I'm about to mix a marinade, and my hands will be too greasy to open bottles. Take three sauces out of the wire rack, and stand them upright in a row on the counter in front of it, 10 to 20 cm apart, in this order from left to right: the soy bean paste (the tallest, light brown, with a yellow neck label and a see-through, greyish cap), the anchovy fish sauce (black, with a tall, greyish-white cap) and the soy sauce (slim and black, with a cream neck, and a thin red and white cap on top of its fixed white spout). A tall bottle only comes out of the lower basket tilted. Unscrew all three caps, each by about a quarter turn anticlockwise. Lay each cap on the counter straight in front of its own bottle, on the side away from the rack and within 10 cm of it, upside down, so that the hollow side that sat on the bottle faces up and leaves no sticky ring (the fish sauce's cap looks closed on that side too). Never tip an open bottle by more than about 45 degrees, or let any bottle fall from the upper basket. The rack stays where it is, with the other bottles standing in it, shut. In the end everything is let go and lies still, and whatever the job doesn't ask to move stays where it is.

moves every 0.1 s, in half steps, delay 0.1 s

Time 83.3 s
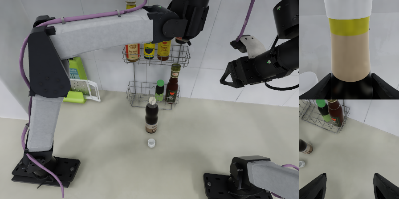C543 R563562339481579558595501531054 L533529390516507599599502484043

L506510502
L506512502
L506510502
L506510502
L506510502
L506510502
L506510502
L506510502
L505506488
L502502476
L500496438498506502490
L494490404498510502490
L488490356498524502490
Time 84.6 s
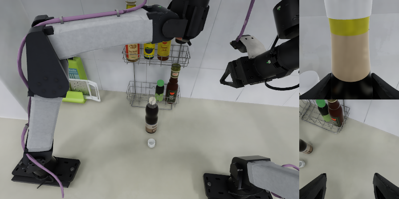C543 R563562339481579558595501531054 L534529387517507598599503483043

L483484331500534498490
L491514342500540494490
L507544365501542490490
L538596407499542492490
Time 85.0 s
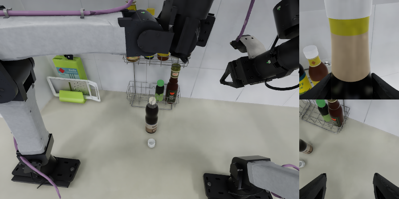C543 R563562339481579558595501531054 L533529364532509594594506467043

L562638442500540496490
R498508500492518507500 L577654457500540496490
R498514500483534515500 L581650458499542492490
R496524500472558528500 L578650461499538488490
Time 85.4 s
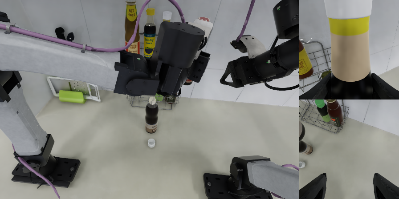C543 R563562339481580557596503527054 L538550352551511585585507448043

R498532502464576534500 L572654463501536488490
R498536500458588539500 L554656466501528488490
R498536496457594541500 L540656471501522486490
R496534496459596541500 L525646478501516486490
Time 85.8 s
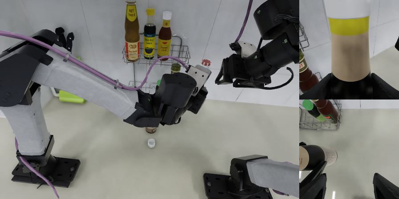C543 R561567340486587548598520494054 L546578348563513577576507436043

R492534495458594539500 L515636483501510484490
R482532495460590533500 L507612487503506482490
R472534498458586529500 L503594488503504482490
R454534503459576519500 L501566488503504482490
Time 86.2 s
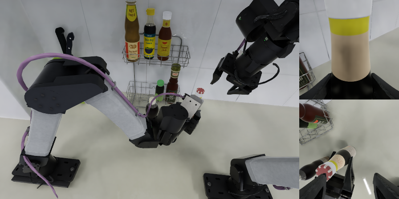C543 R559572341487593535581530449054 L548602347566514574574507433043

R442534508461568511500 L499548488501504484490
R442534508464554502500 L497532488501504486490
R452536507466546494500 L495528488501504490490
R478534497473534492500 L493526488500504494490
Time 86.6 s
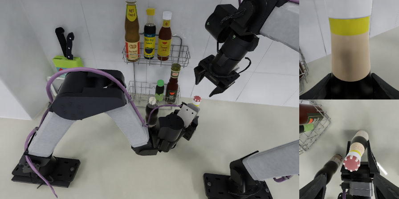C543 R547576344488597520562523425054 L549609347566510574574504433043

R497530490479522489500 L493524488
R511520485487514491500 L493522488
R515514485489508491500 L493522488
R513514485489504491500 L493524488
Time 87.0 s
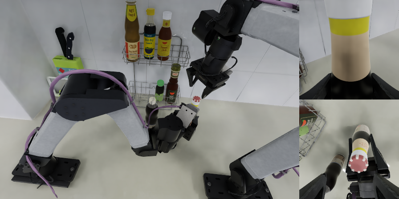C543 R544579345491599514554517418054 L549609347567508574574503433043

R513514485491502491500 L493524488
R513514485491502491500 L493524490
R511512485491502491500 L495518490
R509512487491502493500 L499510492
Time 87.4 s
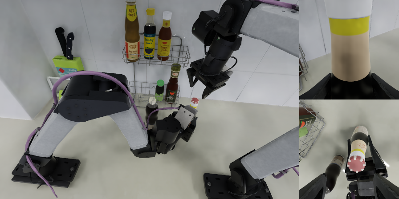C543 R545580345492599513553516417054 L548611347567508574574502433043

R507510489494500494500 L500510494
R506508494 L500510498
R504504496 L500510500
R502502496 L500510500
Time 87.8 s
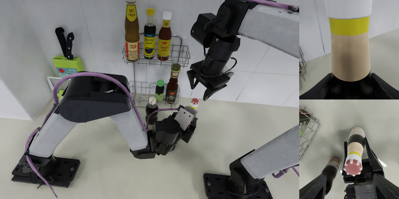C543 R546581344495599511553512416054 L548611346568507573574502432043

L498510500
L500508500
L500508500
L500508500
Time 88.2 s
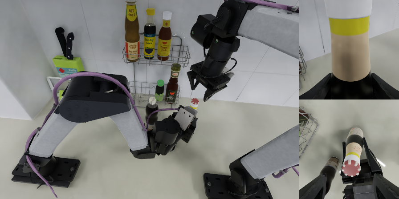C543 R546581343495599510553511416054 L548611346568507573574502432043

L500508500
L500508500
L500508500
R494506498498500500500 L500508500
R490512499496500498500 L500508500
R488516497494500498500 L500508500
R488518499492502499500 L500508500
R492516503494502498500 L500508500
R494510502 L500508500
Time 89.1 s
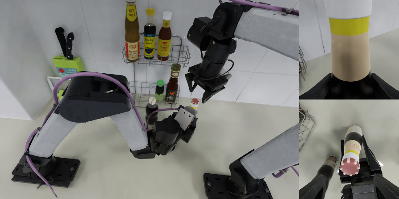C543 R545583343496600508554509416054 L548611346568507573574502432043

R496516502494502498500 L500508500
R496524502490502495500 L500506500
R496532502487502493500 L500506500
R498534502485502493500 L500508500
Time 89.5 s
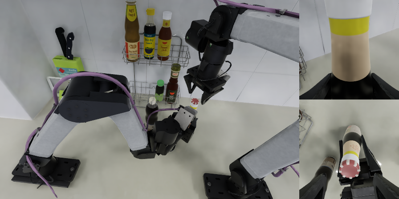C543 R544585343498600505554505416054 L548611346568507573574502432043

R500524502490502495500 L500506500
R500512504494502498500 L500506500
R500506502 L500506500
R500504502 L500506500
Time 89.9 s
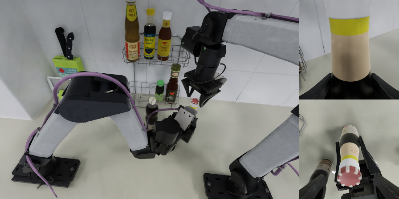C543 R544588342500600500554500416054 L548611346568507573574502432043

R500504502 L498506500
R500504502 L498506500
R498504502 L498506500
L498506500
L498506500
L498506500
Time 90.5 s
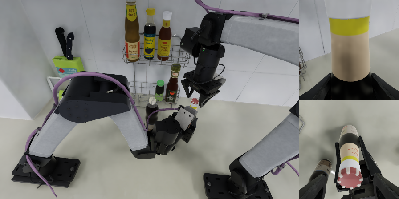C543 R544589343500600499554499416054 L548611346568507573574501432043

L498506500
L498506500
L498506500
R500498500500500500460 L498506500
R500498500502500500460 L498506500
R500498500502500500474 L498506500
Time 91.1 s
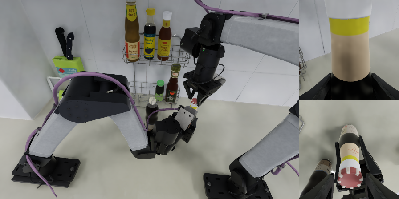C543 R544589343500600499554499416032 L548611346567507573574501432043

R500498502502500500484 L500506500
R500498502502500500484 L500506500
R500498502502500500484 L500504500
R500498502502478500490 L500504500
R502498502502458500490 L500504498
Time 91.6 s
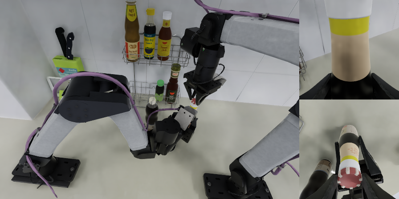C543 R544589342500600499554499416027 L548611346567507573574501432043

R502498502502420500490 L500504498
R502498502502392500490 L500504500
R502498502500372500490 L498504500
R502498504500362502490 L500504500
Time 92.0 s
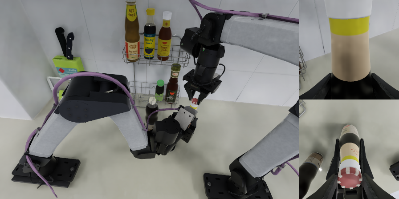C543 R544589342500600499574499433027 L548611346567507573574501432043

R502498504500358502490 L500504498
R502498504500356502490 L500504500
R500498504502354502490
R500496504502354502490
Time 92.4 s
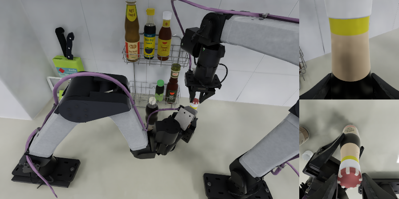C543 R545589342501600498600499500027 L548611346567507573574501432043

R498496504502356502490
R498496504502356502490
R498496504500380502490
R498496504500404502490
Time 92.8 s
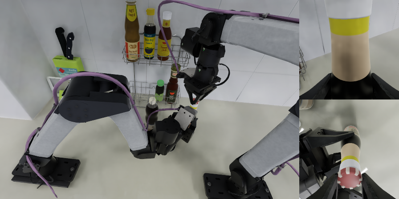C543 R545588342501600498579500561027 L548611346567507573574501432043

R496488504502438504490
R498482502502462504490
R496476504504480504490
R498474502504488504490
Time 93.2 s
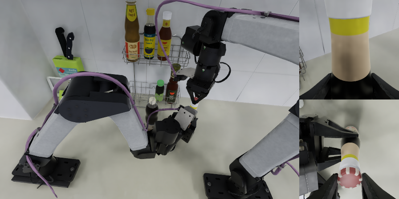C543 R546587343501600499557500582027 L548611346567507573574501432043

R500482500502492502490
R502488496500494502490
R500492496
R500492498
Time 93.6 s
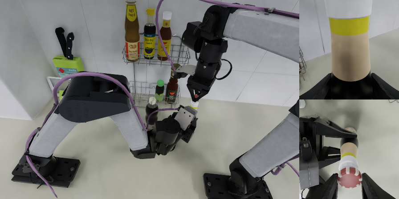C543 R545585343501600500555499583027 L548611346567507573574501432043

R500492500
R500494500
R500494500
hold
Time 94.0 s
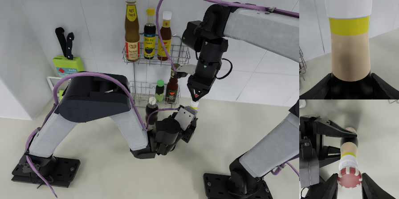C543 R545584343501600500554499584027 L548611346567507573574501432043

hold
hold
hold
hold
